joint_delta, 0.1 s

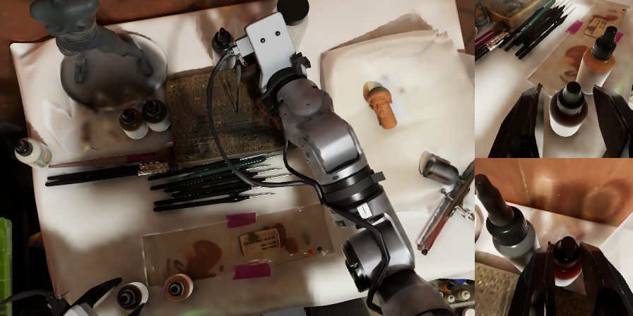R joints -52 0 4 24 9 47 -2, 443 -35 75, 79 25 -55, 31 -95 1, 20. L joints 38 27 32 -28 -15 1 -72, 127 177 78, 51 -72 -47, -81 -58 0, 38. Camera 154 29 870, 16 -2 -99, -15 -99 0

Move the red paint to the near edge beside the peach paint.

R486496490439508575493480 L526514547484457512481501
